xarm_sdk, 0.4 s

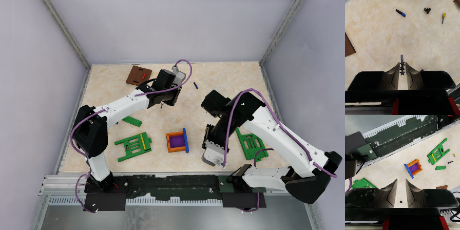R 113 -133 224, -31 36 -88, 39 89 23, 23. L 384 -7 134, 56 -42 -72, -59 -81 2, 16. Camera -108 -19 862, 48 3 -88, 0 -100 -3
right.set_servo_cartesian([113.0, -133.3, 223.6, 165.6, -24.7, 162.8])
right.set_gripper_position(226)
left.set_servo_cartesian([384.2, -6.7, 133.9, 178.7, -44.2, -35.0])
left.set_gripper_position(159)

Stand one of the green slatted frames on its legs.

right.set_servo_cartesian([110.4, -136.6, 220.9, 166.6, -24.9, 162.7])
right.set_gripper_position(230)
left.set_servo_cartesian([323.7, -6.7, 134.4, 180.3, -42.1, -35.9])
left.set_gripper_position(8)
